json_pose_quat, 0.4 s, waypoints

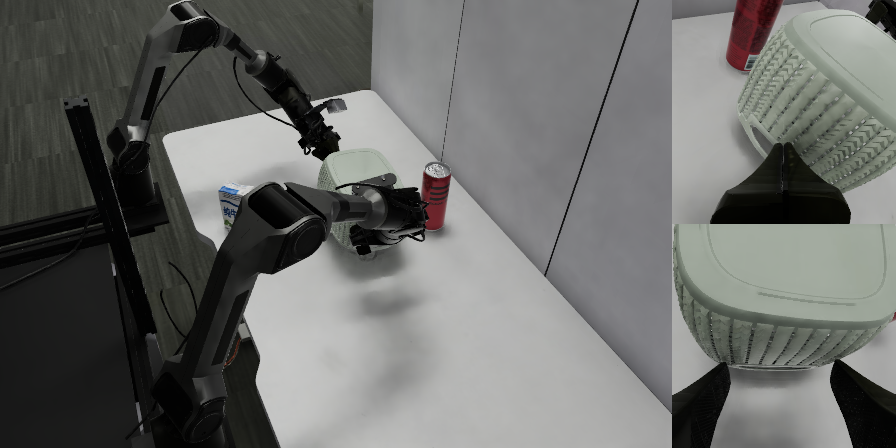R 407 -41 108, 13 61 -78, 99 -3 15, 79. L 411 193 100, 29 -80 -53, -71 -55 44, 0. Camera 20 -824 912, 26 70 -67, 93 -36 0
{"right": {"position": [0.407, -0.041, 0.108], "rotation": [0.175, -0.659, -0.676, -0.280], "gripper": 0.079}, "left": {"position": [0.411, 0.193, 0.100], "rotation": [0.376, 0.826, -0.289, 0.305], "gripper": 0.000}}

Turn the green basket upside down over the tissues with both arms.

{"right": {"position": [0.383, -0.009, 0.083], "rotation": [0.188, -0.627, -0.698, -0.291]}, "left": {"position": [0.382, 0.158, 0.071], "rotation": [0.425, 0.800, -0.314, 0.285]}}
